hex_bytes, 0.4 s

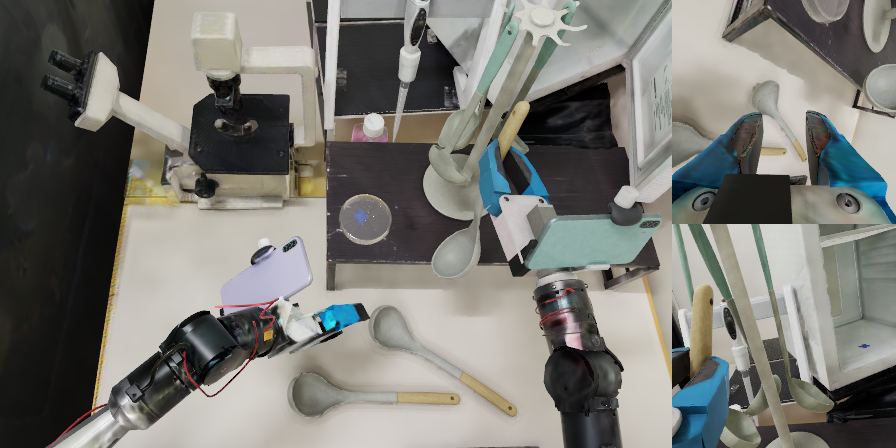R 244 620 406, -9 4 100, 97 22 8, 17. L 45 834 230, 52 77 37, 73 -62 28, 39. Camera 1046, 3 90 43, 100 -3 0

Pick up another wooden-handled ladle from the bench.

9D59FB88A6979555EFFFF6DC72292D9667B64ACB7F
